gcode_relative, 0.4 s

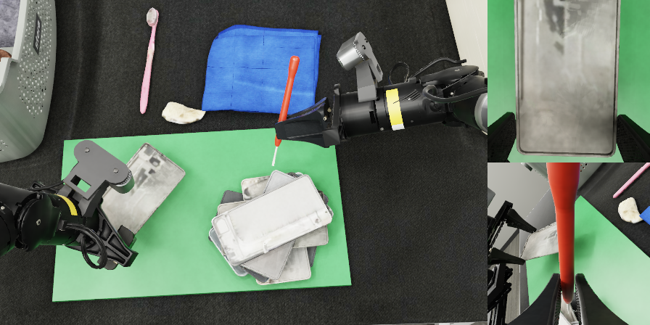R 355 -60 126, 4 95 -31, 67 -26 -70, 11. L 250 193 72, 23 -19 -95, -63 -78 0, 76. Camera -4 -6 854, 39 1 -92, -6 -100 -3

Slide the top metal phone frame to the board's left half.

T1 G91 G1 X0.0 Y0.0 Z0.0 A0.0 B0.0 C0.0 S0.0
T2 G91 G1 X1.3 Y7.6 Z-26.1 A-0.4 B-0.1 C0.2 S61.5
